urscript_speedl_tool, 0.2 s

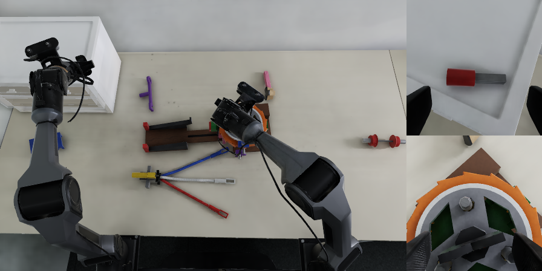R 89 860 399, 27 89 36, 75 4 -66, 71. L -414 714 492, -26 72 65, 93 0 38, 83. Camera 989, -4 93 37, 100 4 0

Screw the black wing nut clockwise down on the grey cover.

speedl(in_tool([0.002, -0.009, -0.040, 0.14, -0.03, 0.00]), a=5) # right
rq_move(70) # right
speedl(in_tool([0.000, 0.000, 0.000, 0.00, 0.00, 0.00]), a=5) # left
rq_move(38) # left
